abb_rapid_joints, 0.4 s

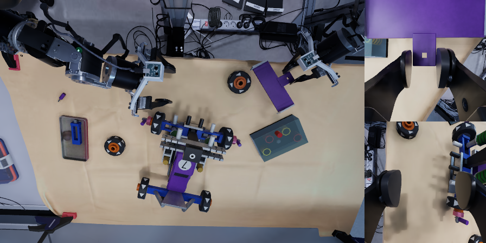R joints 21 50 -54 135 26 19 -39, 207 -29 188, 31 76 -57, 92 -9 38, 69. L joints 52 -56 -23 98 2 -31 -18, 190 311 82, 62 -46 -63, -77 -50 -40, 29. Camera 120 12 679, 34 -2 -94, -2 100 -2
T_ROB_R: MoveAbsJ [21.3,50.4,-53.6,134.9,25.5,18.6,-38.5], vmax, fine, tool0;
T_ROB_R: g_MoveTo 69.2;
T_ROB_L: MoveAbsJ [52.3,-56.4,-23.0,98.3,1.6,-30.7,-18.0], vmax, fine, tool0;
T_ROB_L: g_MoveTo 29.4;

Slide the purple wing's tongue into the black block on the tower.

T_ROB_R: MoveAbsJ [42.3,33.1,-64.2,139.5,33.2,21.5,-71.1], vmax, fine, tool0;
T_ROB_R: g_MoveTo 69.6;
T_ROB_L: MoveAbsJ [33.2,-73.4,-2.5,104.2,21.0,-28.0,-29.3], vmax, fine, tool0;
T_ROB_L: g_MoveTo 0.0;
